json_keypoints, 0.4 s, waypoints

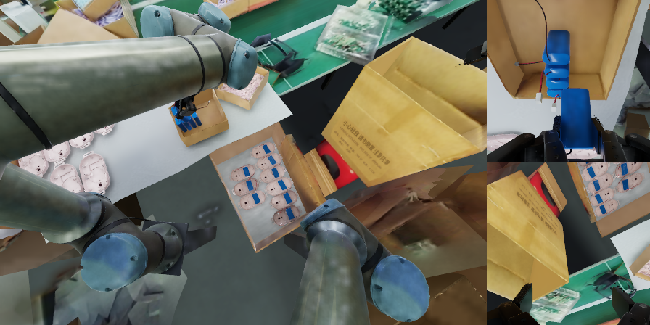R 374 -368 436, 49 0 -87, 2 100 1, 88. L 454 280 146, -28 55 -79, -87 -49 -3, 36. Camera 110 5 646, 32 5 -95, 7 -100 -3
{"right": {"points": [315.8, -367.2, 541.1, 373.0, -421.5, 435.9, 375.5, -314.0, 436.7]}, "left": {"points": [487.5, 214.0, 241.0, 430.0, 266.0, 145.3, 478.6, 293.1, 147.0]}}

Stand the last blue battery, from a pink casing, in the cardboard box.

{"right": {"points": [315.8, -367.2, 541.1, 373.1, -421.5, 435.9, 375.5, -313.9, 436.7]}, "left": {"points": [530.9, 133.8, 221.0, 479.4, 210.5, 143.7, 496.9, 220.1, 144.2]}}
